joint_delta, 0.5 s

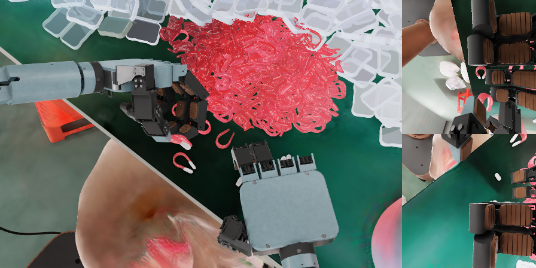R joints 149 -65 -14 69 -94 -25 -18, 452 -109 29, -10 -1 -100, -92 -38 9, 85, tips -74 -61 116, -97 -158 118, -75 -173 114, -14 -82 62, 5 -92 53. L joints -91 -123 -107 87 -28 -44 -156, 456 29 66, -58 -63 -51, 73 -14 -67, 16, tips -67 82 99, -72 115 108, -45 112 101, -12 82 61, 8 92 52. Camera 287 -141 756, 27 20 -94, 62 -79 1

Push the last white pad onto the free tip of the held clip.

R519501474490462490554502t500499500i500500500m500500500r500500500l500500500 L500500500500500500500498t499500500i500501500m500499500r500500500l500500501
